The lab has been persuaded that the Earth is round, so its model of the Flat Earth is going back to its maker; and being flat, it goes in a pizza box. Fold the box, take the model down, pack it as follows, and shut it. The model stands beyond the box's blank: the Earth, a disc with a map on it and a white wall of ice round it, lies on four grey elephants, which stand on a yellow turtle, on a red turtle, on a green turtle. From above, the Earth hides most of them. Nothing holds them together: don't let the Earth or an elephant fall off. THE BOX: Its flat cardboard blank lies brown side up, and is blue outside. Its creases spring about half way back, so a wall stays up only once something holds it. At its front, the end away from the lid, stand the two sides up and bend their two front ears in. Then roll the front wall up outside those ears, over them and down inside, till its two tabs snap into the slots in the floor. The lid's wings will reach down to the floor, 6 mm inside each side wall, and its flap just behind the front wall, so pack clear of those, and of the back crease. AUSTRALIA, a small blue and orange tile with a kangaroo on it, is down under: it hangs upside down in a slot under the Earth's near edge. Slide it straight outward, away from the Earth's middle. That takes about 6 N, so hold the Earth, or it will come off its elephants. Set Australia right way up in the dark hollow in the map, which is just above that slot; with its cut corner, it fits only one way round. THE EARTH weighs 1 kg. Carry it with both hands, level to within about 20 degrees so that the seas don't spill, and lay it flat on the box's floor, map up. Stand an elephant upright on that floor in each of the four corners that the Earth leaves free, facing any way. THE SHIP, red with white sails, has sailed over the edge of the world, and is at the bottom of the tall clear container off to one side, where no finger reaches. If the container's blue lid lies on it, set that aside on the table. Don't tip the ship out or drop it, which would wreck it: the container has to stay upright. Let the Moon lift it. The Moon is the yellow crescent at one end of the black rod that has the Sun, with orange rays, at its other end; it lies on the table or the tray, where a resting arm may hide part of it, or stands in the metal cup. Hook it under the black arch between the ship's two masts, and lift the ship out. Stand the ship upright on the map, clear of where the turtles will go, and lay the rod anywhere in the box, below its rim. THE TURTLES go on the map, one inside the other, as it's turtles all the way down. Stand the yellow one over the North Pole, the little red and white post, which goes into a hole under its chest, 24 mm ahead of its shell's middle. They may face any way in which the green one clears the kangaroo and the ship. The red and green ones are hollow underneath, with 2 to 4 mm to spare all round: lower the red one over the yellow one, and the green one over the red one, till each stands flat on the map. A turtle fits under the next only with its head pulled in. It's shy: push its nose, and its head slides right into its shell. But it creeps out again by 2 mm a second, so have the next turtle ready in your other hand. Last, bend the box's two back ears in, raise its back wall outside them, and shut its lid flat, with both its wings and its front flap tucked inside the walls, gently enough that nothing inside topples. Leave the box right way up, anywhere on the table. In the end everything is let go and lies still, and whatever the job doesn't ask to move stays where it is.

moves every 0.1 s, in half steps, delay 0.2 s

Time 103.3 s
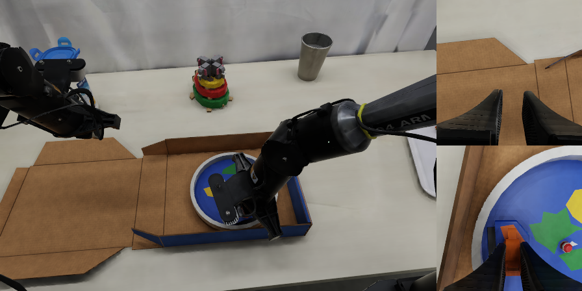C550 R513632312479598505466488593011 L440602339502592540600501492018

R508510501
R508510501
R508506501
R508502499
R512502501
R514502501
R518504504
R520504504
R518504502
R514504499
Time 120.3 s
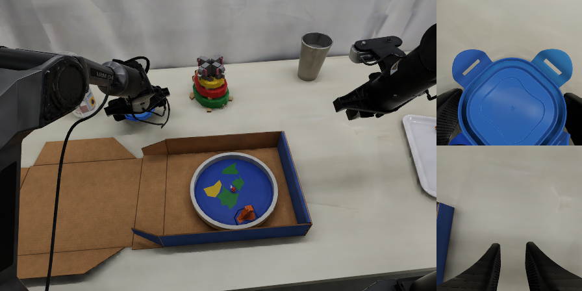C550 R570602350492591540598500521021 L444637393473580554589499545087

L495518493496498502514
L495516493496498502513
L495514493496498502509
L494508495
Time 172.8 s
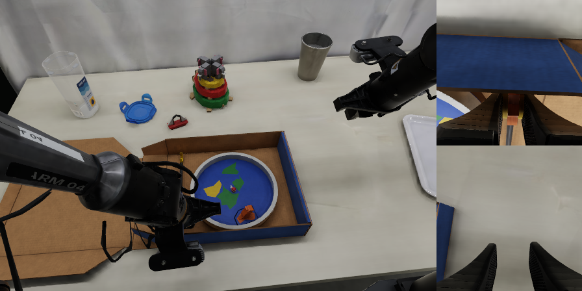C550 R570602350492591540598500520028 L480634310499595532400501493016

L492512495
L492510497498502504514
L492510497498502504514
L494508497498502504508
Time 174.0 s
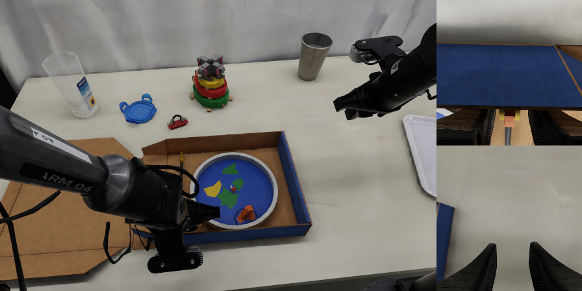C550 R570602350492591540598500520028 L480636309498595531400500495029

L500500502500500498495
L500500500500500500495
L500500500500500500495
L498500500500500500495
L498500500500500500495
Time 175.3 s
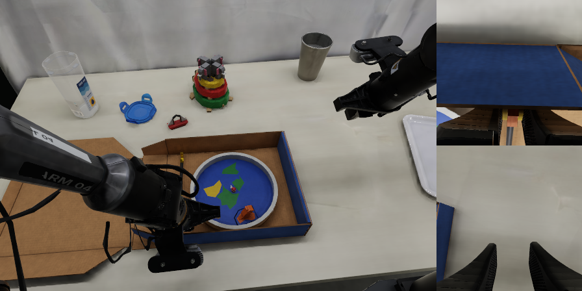C550 R570602350492591540598500520028 L480636309499595531400500494016

L486498499
L486498499
L486500501
L484500501
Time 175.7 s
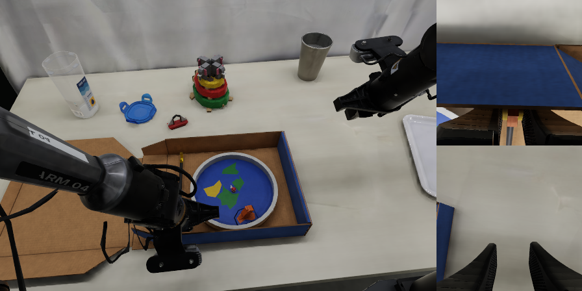C550 R570602350492591540598500520028 L479636309499595531400501495016

L486500501
L488500499
L492500499
L492500499
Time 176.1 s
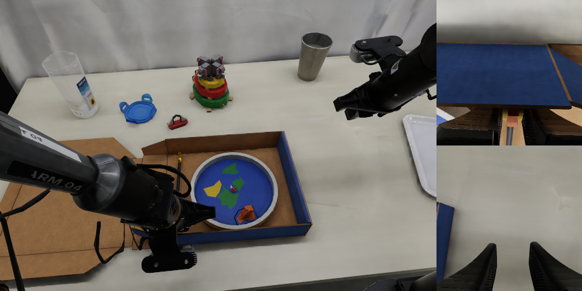C550 R570602350492591540598500520028 L478636309500595531400501496016

L494500499500496502514
L494500499500496502514
L496498502502496502508
L498498502
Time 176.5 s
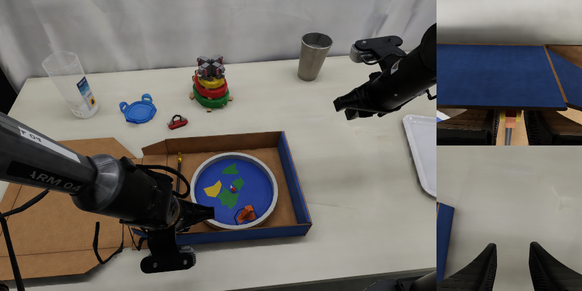C550 R570602350492591540598500520028 L477636309500595531400501496025

hold
hold
hold
hold
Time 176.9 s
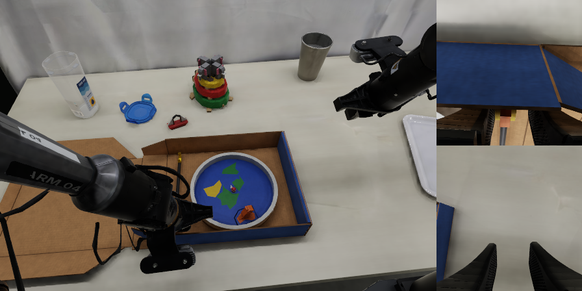C550 R570602350492591540598500520028 L477636309498595531400500493029

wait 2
L506496501500502500506
L508494499500502500506
L510484499500502500505
L510474501
L510466503
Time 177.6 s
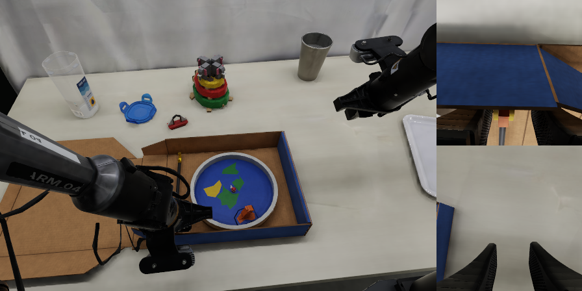C550 R570602350492591540598500520028 L476636309497595531400499494034

L508462503
L508462501
L508462501
L504448500
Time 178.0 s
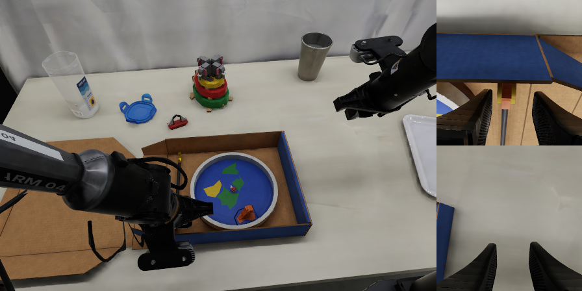C550 R570602350492591540598500520028 L477631309497595531400499494035

L502432502
L503428510499490494500
L502432520497478492500
L505452535497466488500
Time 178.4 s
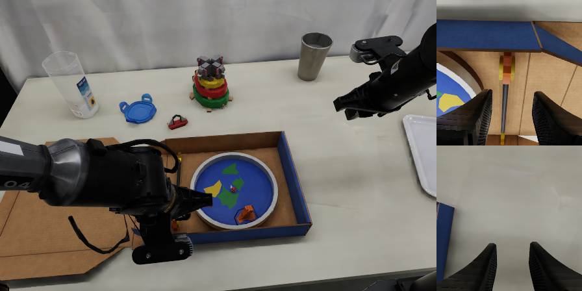C550 R570602350492591540598500520028 L477623309497595532400499494035

L508470543497458486500
L510482549497454484500
L512490551495450484500
L510494551496450482500
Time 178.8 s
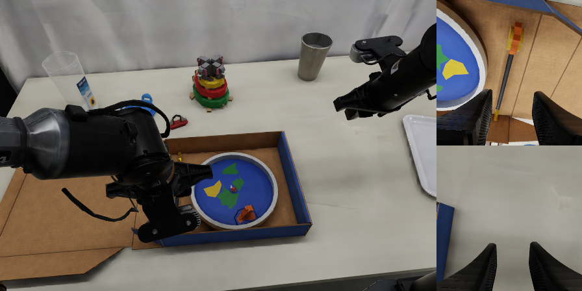C550 R570602350492591540598500520028 L477615315497595531403504477035

L512494551496450482500
L511492553496450482500
L511492555498450482500
L511492555498450480500
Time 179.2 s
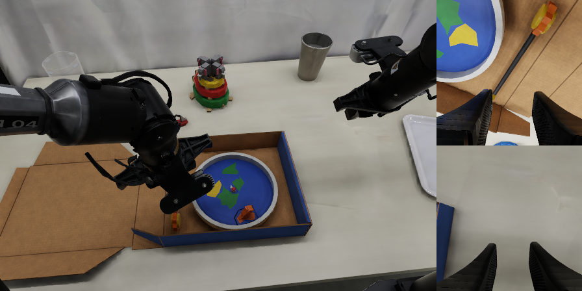C550 R570602350492591540598500520028 L478614323497596529413512452036

L511492555498450480500
L513492557498452480500
L513490557498454480500
L513490557498454478500
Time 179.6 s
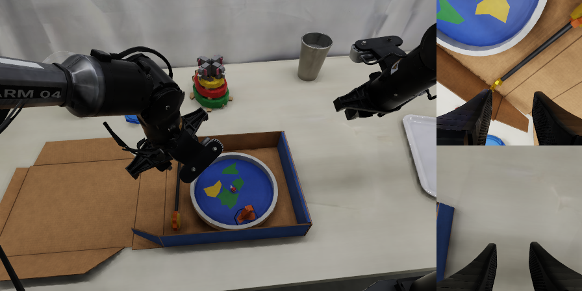C550 R570602350492591540598500520028 L480613333499596528432519429036

L513490557498454478500
L513490559498452476500
L513490561498452476500
L512490563498452476500
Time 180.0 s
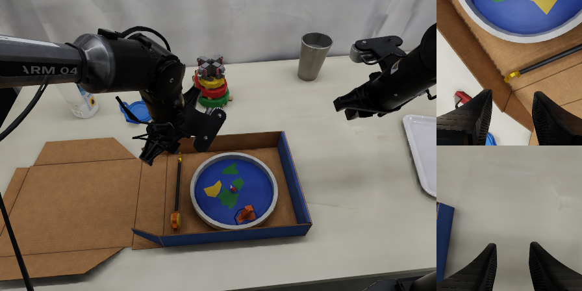C550 R570602350492591540598500520028 L481611341501596527451524416036

L514488564498452476500
L514488566498452474500
L514488566498454474500
L514488568498454472500
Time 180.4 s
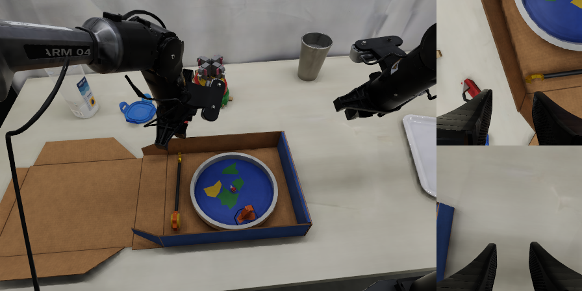C550 R570602350492591540598500520028 L482610350505596527477528407036

L514486570498454472500
L514486570499454470500
L514484570497454470500
L516484572497454470500
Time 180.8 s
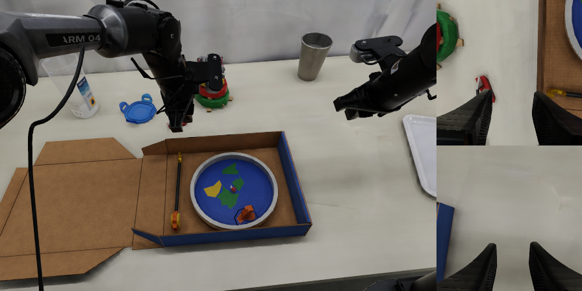C550 R570602350492591540598500520028 L484609362511595528508527404036

L516484574499454470500
L516484574499456468500
L514482573499456466500
L513482575499458466500
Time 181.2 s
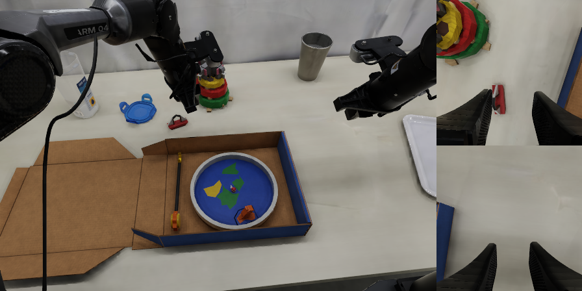C550 R570602350492591540598500520028 L486608372516594530531524408036

L513480575499458466500
L511484553500472474500
L512484547500474476500
L510484547500476478500
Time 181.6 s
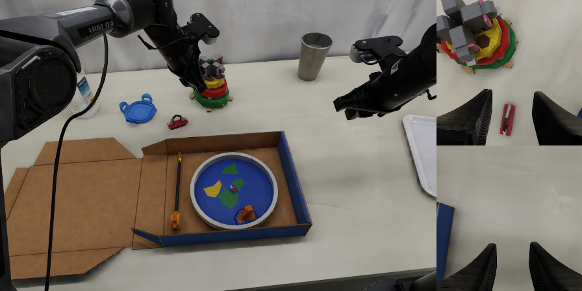C550 R570602350492591540598500520028 L487606383524591534554516418036

L510484549500476476500
L507486539500482480500
L507486533501484484500
L507486529501486486500
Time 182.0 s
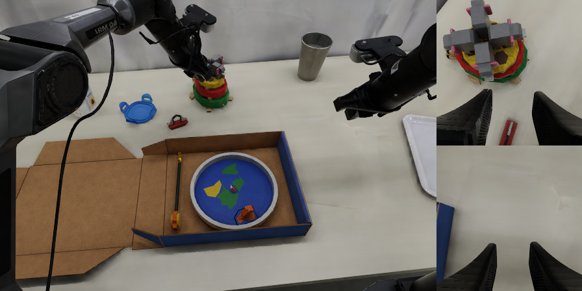C550 R570602350492591540598500520028 L489605389528589536565510425036

L507486529501488486500
L506488527501488486500
L504488526503488486500
L504486526503488486500
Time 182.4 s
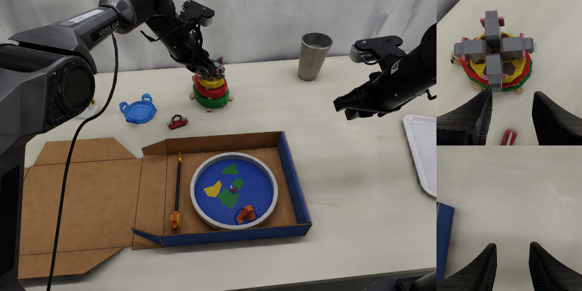C550 R570602350492591540598500520028 L490605393530588537570506429036

L504486524503490486500
L504486520505492488500
L503488516505496492500
L503488514505496494500
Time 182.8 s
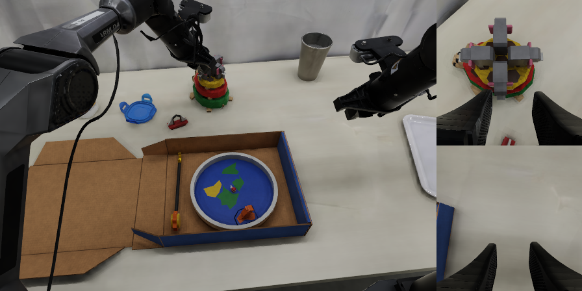C550 R570602350492591540598500520028 L490605395533586538574502433036

L503488512505498494500
L503488512505498494500
L503488512505498494500
L501488510504498496500
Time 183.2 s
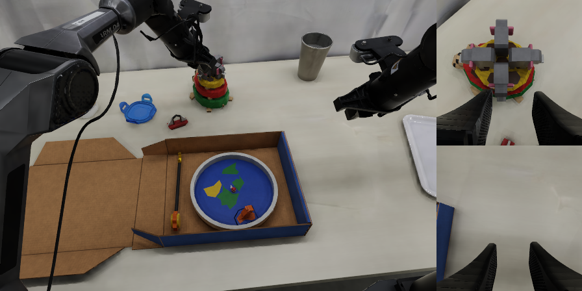C550 R570602350492591540598500520028 L490605396533586538575501433036

L501492508
L501496506
L502498504
hold
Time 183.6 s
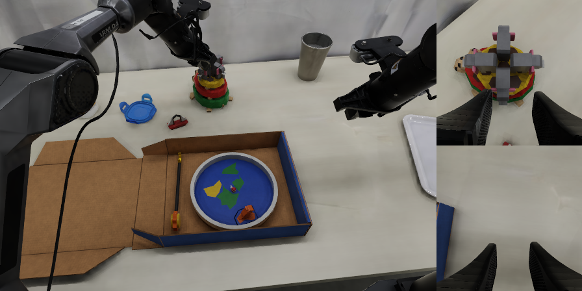C550 R570602350492591540598500520028 L490603397534585540575501434036

hold
hold
R476506502496484498500
R454512502494470495500
R438518502490458495500
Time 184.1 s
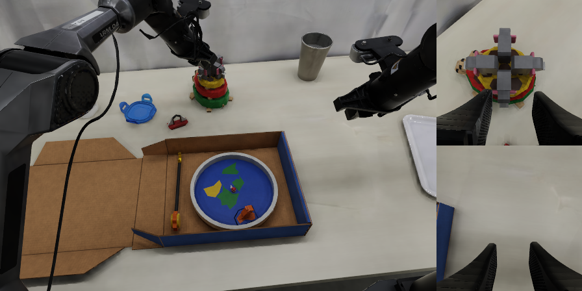C550 R570602350492591540598500521028 L490603397534585540575501434036

R432522502488456495500
R432522500489454493505
R432520500491454493505
R430522500490454495505
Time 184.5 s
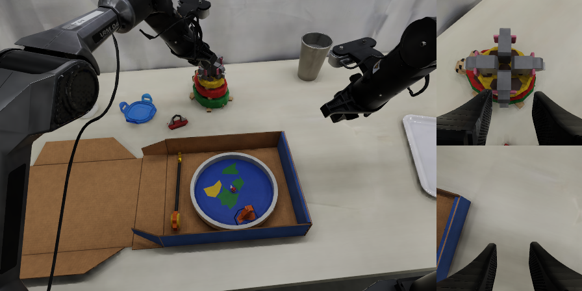C550 R562604351487593535592498540029 L490603397534585540575501434036

R426522499490452495500
R424522499490452495500
R424522497490450495500
R424522497492450497500
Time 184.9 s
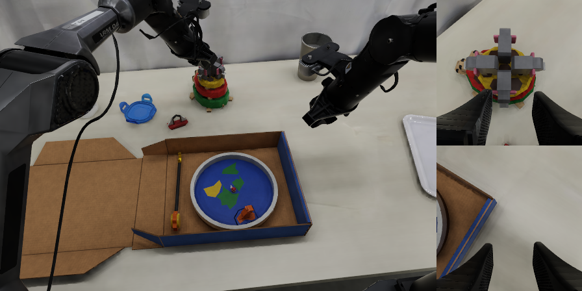C550 R549608352481595526576498564035 L490603397534585540575501434036

R422524497492450497500
R422524497494450499506
R420524497494450499506
R420524497496450502505
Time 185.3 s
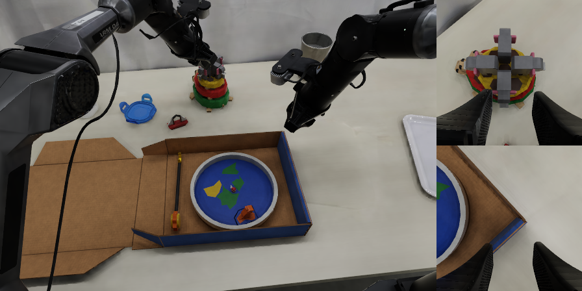C550 R539610352477596519559498581036 L490603397534585540575501434036

R420522497496450502500
R420522495496450502500
R420522495498450504500
R444518493498464502500
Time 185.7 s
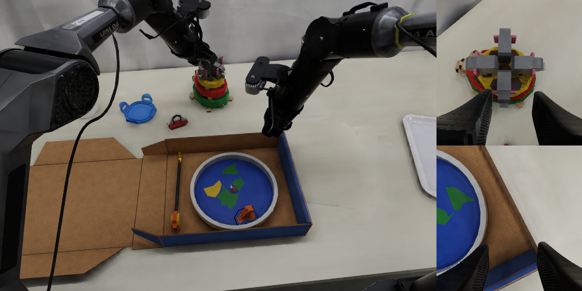C550 R527614353473596511536500593042 L490603397534585540575501434036

R450516494498468504505
R452514494498472504505
R450514494498470504500
R461512490498476502500
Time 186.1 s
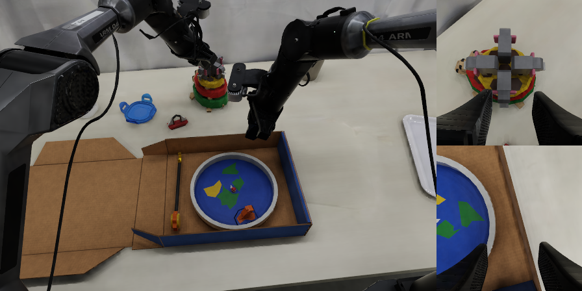C550 R517617354469595506515499599046 L490603397534585540575501434036

R467510491498480502500
R471508491498484502500
R472508494498484502500
R475508492498484502500
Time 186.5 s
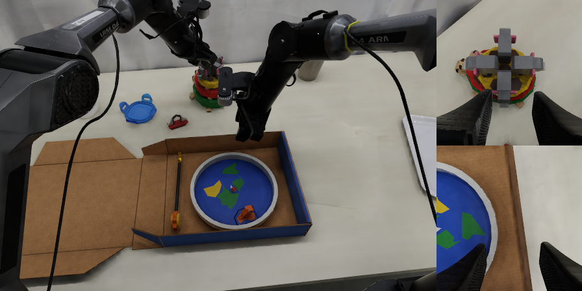C550 R512618354467594503505498600046 L490603397534585540575501434036

R477508492498486502500
R475510492498486502500
R477508492496488502500
R483506490496490502500
